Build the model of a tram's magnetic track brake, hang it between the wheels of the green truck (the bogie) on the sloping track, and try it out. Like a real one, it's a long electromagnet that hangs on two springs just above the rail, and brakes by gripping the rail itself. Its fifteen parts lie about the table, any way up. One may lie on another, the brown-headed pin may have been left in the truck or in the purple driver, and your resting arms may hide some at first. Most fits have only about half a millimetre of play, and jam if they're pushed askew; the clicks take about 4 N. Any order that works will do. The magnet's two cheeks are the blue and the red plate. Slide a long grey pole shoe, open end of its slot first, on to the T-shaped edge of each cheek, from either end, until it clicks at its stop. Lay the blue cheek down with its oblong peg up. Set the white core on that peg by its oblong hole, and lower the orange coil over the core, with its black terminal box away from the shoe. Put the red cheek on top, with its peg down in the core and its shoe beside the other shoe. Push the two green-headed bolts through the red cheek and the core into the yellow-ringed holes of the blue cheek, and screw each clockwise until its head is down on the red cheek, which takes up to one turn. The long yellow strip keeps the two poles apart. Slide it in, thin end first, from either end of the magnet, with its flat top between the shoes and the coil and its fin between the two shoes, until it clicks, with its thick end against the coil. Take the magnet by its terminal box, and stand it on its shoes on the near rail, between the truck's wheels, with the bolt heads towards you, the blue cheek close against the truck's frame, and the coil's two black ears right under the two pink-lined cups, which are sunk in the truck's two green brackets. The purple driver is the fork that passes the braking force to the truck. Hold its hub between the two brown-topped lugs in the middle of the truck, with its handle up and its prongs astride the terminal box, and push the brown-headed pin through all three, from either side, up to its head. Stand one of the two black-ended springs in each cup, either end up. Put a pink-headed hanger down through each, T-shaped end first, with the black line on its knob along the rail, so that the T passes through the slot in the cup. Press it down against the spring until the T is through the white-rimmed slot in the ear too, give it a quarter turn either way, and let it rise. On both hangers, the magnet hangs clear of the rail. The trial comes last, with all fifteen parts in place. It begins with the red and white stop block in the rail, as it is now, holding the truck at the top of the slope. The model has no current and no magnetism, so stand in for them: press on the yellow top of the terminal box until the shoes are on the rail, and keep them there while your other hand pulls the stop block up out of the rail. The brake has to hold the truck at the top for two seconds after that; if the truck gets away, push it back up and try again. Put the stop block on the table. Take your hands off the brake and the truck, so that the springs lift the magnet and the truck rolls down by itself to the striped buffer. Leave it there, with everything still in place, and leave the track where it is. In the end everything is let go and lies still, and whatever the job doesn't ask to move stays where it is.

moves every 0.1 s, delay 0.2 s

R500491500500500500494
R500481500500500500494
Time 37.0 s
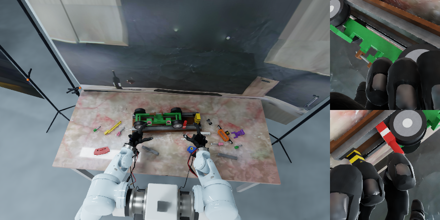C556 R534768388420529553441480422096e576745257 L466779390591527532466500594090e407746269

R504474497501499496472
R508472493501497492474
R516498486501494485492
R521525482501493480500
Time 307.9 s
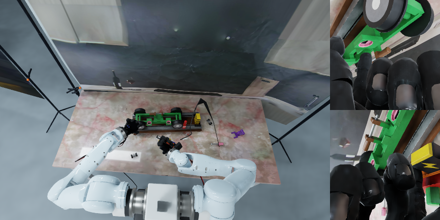C556 R499777381527563573592505462027e595723316 L452766395546588514530470591029e380724288

R477494525508479499490e493493513
R478495527508480499490
R483500529506485499490
R489507529504490499490
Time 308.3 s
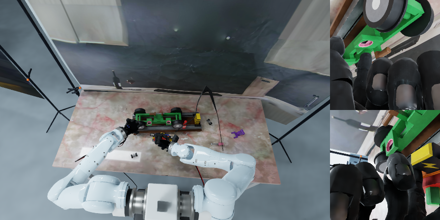C556 R489775390502554584600506494027e593719321 L452766395546588514530470591029e380724288

R495508523502496500490
R499507517
R499503508
R499499503
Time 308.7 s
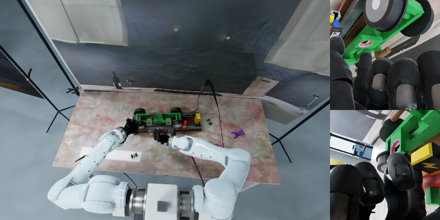C556 R485778399492550586600505507027e588718327 L452766395546588514530470591029e380724288

R498498500
R498497500
R499498500
R499498500
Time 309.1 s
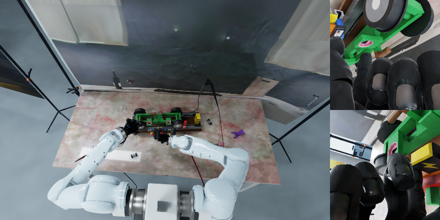C556 R485779401492550586600505507027e587719327 L452766395546588514530470591029e380724288

R499498500
R499498500
R499498500
hold
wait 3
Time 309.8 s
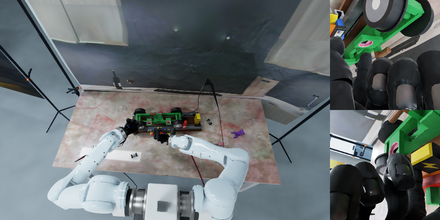C556 R485778401492550586600505507027e587719327 L452766395546588514530470591029e380724288

R500499502502500500490
R499499504503500500490
R499501504504500500490
R499502504504499500490
R500503505
R500502506
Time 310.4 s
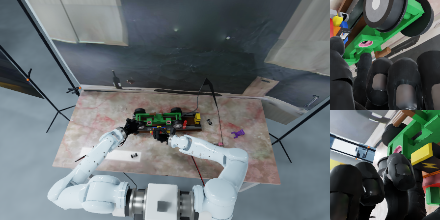C556 R485778403491546589600506507027e587719328 L452766395546588514530470591029e380724288

R499500506
R499499506
R499499507
R500500507
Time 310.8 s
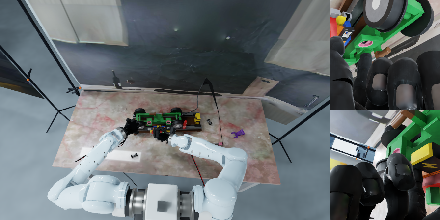C556 R485778405491545589600505507027e585719328 L452766395546588514530470591029e380724288

R499500507
R499500508
R499499507
R500499507
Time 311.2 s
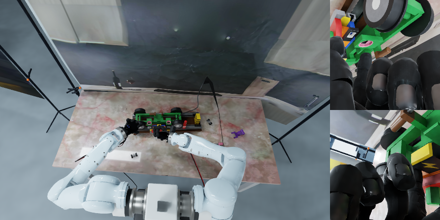C556 R484778407491545589600505508027e584719329 L452766395546588514530470591029e380724288

R499500507
R499499507
R500499507
R500499508
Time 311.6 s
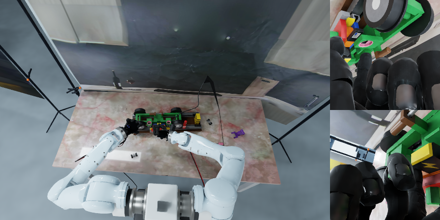C556 R484778410491545589600505508027e583719330 L452766395546588514530470591029e380724288

R500500507
R499500506
R499500505
R499501504
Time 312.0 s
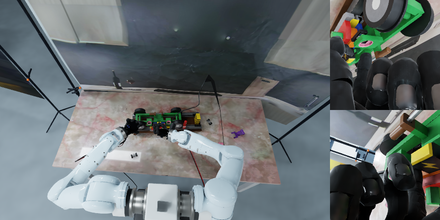C556 R484778412491545589600505507027e582719331 L452766395546588514530470591029e380724288

R500502503
R500502502
R500503501
R500504500
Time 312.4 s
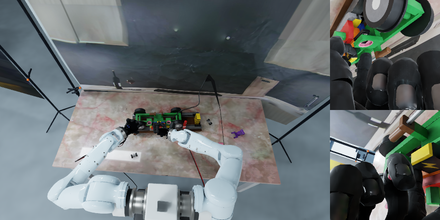C556 R484779413491545589600505507027e581720331 L452766395546588514530470591029e380724288

R500504500
R499504500
R499504499
R500503499
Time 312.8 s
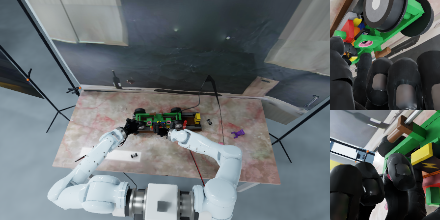C556 R484779414491545589600506507027e580720332 L452766395546588514530470591029e380724288

R501503499
R501503499
R501503499
R501503499
R501503499
R501503499
R500502499
R500502499
R500500500
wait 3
R500500500500500500518
R500500500500500500518
R500500500500500500513
hold
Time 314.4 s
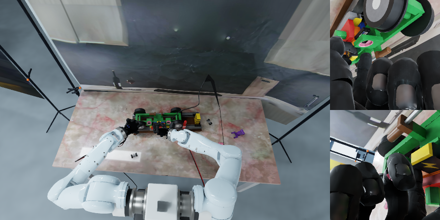C556 R484780414491545589600505508032e580720332 L452766395546588514530470591029e380724288

hold
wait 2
R500491493
R501482486
R511475481499503502489
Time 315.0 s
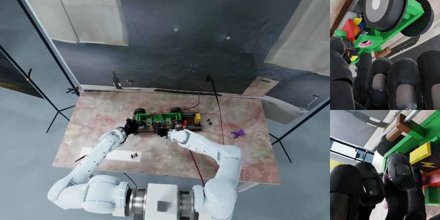C556 R484780413491545589600505508038e581720331 L452766395546588514530470591029e380724288

R522473479498505502489
R529485487498507502500
R531496495497508503500
R534503498496509503500
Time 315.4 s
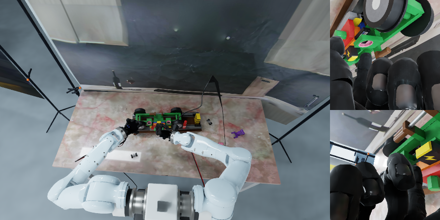C556 R491772406496547588600506502030e590716327 L452766395546588514530470591029e380724288

R522500500498506502500
R522501500498505502500
R530503501497507502500
R537505502497509502500
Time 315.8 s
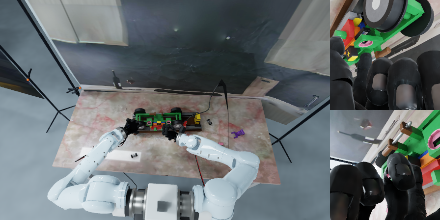C556 R502773405503551586599509491030e597715321 L452766395546588514530470591029e380724288

R522502501498506502500
R523503501498506502500
R530503501497508502500
R537505502496510502500
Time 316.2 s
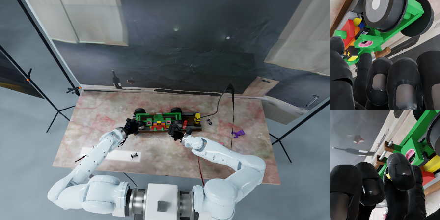C556 R514775405510554583598511481030e602713316 L452766395546588514530470591029e380724288

R522501501498506502500
R523502501498506501500
R530503501497508502500
R536504502497509502500e509499484
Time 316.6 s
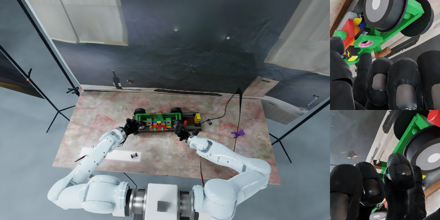C556 R525777405517558580595512471030e605712312 L452766395546588514530470591029e380724288

R523502502498506501500e506501489
R523503502498506502500
R530504502497508502500
R538506502497509501500
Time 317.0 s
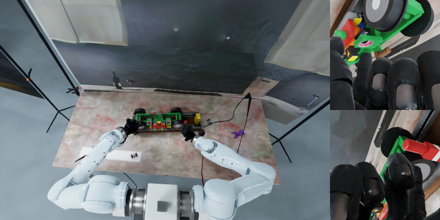C556 R537779404524563574591513460030e608710306 L452766395546588514530470591029e380724288

R524502502498506501500
R525503502498506501500
R531504502497508502500
R538505502497509502500
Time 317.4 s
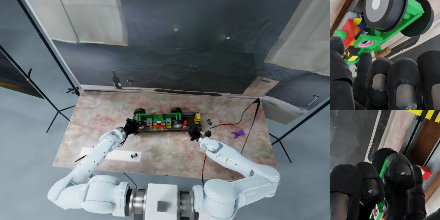C556 R549781404530566569586513450030e611708303 L452766395546588514530470591029e380724288

R524502502498506501500
R524503502498506501500
R530504502497508502500
R538505502497509502500
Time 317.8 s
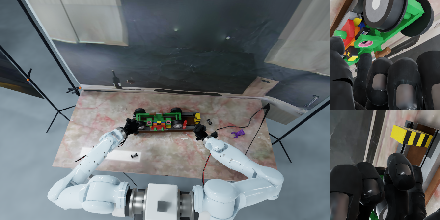C556 R561783404535570562580513441030e612706300 L452766395546588514530470591029e380724288

R525502502498506501500
R525502502498506501500
R531504502497508502500
R539505502497510501500
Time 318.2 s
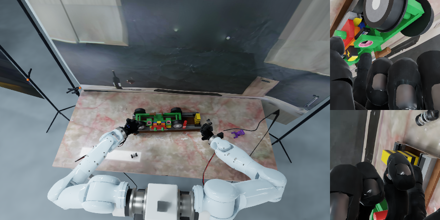C556 R573785404539574555573512433030e614705298 L452766395546588514530470591029e380724288

R525502502498506500500
R524503502498506501500
R531504502497508502500
R539504502497509501500
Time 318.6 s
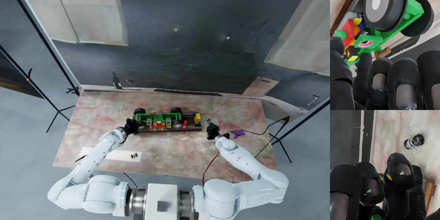C556 R584787404543577547565510425030e614704297 L452766395546588514530470591029e380724288

R526502502498506501500
R525503501498506501500
R531504501497508502500
R538505502497509501500
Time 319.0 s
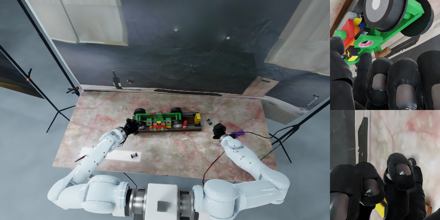C556 R596789404545580539557508418030e615703296 L452766395546588514530470591029e380724288

R526502502498506500500e499505497
R524503502498506501500e499505498
R529504503497508502500
R536504502497509501500
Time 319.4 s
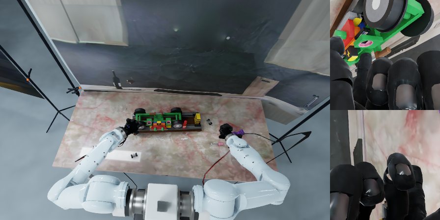C556 R608791404547583531548506412030e615704296 L452766395546588514530470591029e380724288

R525501503499506501500
R520501502499505501500
R518501503498505501500
R517501503498504501500
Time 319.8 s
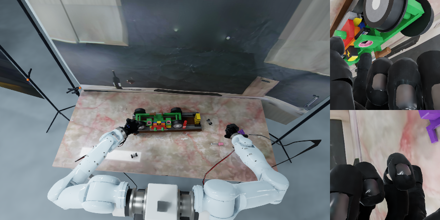C556 R619793404548584523539503408030e614704296 L452766395546588514530470591029e380724288

R513500503499503501500
R511500502500503501500
R506499502
R505499502500501500500
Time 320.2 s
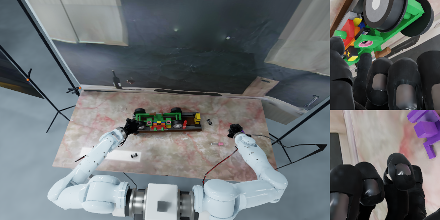C556 R625795404548586518534501406030e614705298 L452766395546588514530470591029e380724288

R506500502500502500500
R508499502
R508499502499502501500
R507499502
